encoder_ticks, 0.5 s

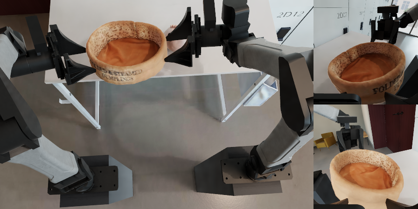R joints 12 103 52 26 -72 -13, 343 -17 127, 7 99 -13, 98 -10 -19, 74. L joints 22 101 67 -66 75 92, 317 215 133, 32 -91 -25, -92 -37 15, 74. Camera -35 38 789, 31 -1 -95, -6 -100 0
2179,3221,2637,2344,1224,1899,74,2299,3202,2810,1296,2902,3091,74

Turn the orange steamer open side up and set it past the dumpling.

2298,3200,2643,2113,1441,1496,74,2324,3169,2596,1570,2937,3227,74
